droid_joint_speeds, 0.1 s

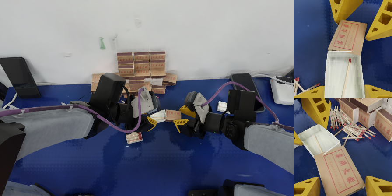R joints -8 79 19 2 -55 -48, 248 -128 56, 41 77 -49, 86 -51 -9, 41. L joints -30 95 36 10 41 33, 249 -38 56, 11 -81 -58, -98 -17 5, 31. Camera 30 -2 604, 46 -4 -89, -4 -100 2

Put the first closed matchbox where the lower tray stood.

[-0.02, 0.06, 0.13, -0.25, -0.04, -0.24, 0.63, 0.02, 0.06, 0.11, -0.13, 0.07, 0.13, 0.74]
